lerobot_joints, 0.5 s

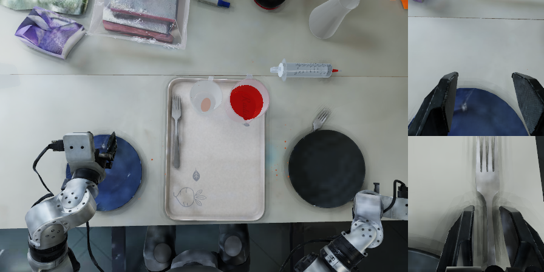R joints -10 -38 -47 16 83 37 -77, 136 -489 13, -10 -57 -81, -99 15 1, 21. L joints -30 46 5 -20 -94 70 52, 346 188 108, 76 -6 -65, -7 -100 1, 49. Camera 301 -15 722, 5 -5 -100, -6 -100 5
{"right_j1.pos": -10.1, "right_j2.pos": -38.1, "right_j3.pos": -46.6, "right_j4.pos": 15.7, "right_j5.pos": 83.1, "right_j6.pos": 37.2, "right_j7.pos": -77.3, "right_grip.pos": 26, "left_j1.pos": -29.9, "left_j2.pos": 45.6, "left_j3.pos": 5.2, "left_j4.pos": -19.6, "left_j5.pos": -94.0, "left_j6.pos": 70.2, "left_j7.pos": 52.1, "left_grip.pos": 60}

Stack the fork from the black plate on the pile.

{"right_j1.pos": -7.9, "right_j2.pos": -37.8, "right_j3.pos": -46.8, "right_j4.pos": 13.2, "right_j5.pos": 84.5, "right_j6.pos": 39.1, "right_j7.pos": -76.9, "right_grip.pos": 0, "left_j1.pos": -29.9, "left_j2.pos": 45.6, "left_j3.pos": 5.2, "left_j4.pos": -19.6, "left_j5.pos": -94.0, "left_j6.pos": 70.2, "left_j7.pos": 52.1, "left_grip.pos": 61}
